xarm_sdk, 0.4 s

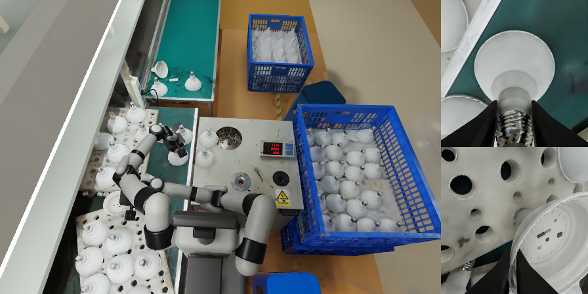R 180 404 180, -10 44 -89, -12 88 45, 5. L 511 224 150, 0 -1 -100, -60 80 -1, 31. Camera -165 -33 1354, 51 1 -86, 5 -100 2
right.set_servo_cartesian([179.8, 403.9, 180.2, 153.0, -1.9, -171.2])
right.set_gripper_position(51)
left.set_servo_cartesian([510.7, 223.6, 149.5, -179.6, -0.3, -142.8])
left.set_gripper_position(296)

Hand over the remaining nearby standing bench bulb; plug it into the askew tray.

right.set_servo_cartesian([178.6, 403.8, 176.2, 153.0, -1.9, -171.1])
right.set_gripper_position(0)
left.set_servo_cartesian([510.7, 223.7, 149.3, -179.7, -0.3, -142.8])
left.set_gripper_position(188)
